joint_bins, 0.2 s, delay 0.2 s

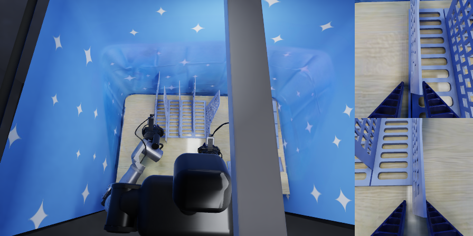R joints 9 -20 38 -122 22 62 -47, 315 -142 32, 69 1 -72, 2 -100 1, 30. L joints -4 20 -25 -109 -10 60 52, 414 181 36, 70 1 -71, 1 -100 0, 31. Camera 51 47 1318, 31 0 -95, 3 -100 1

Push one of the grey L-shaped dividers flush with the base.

127 129 128 130 130 127 130 75 125 130 127 132 129 127 126 73
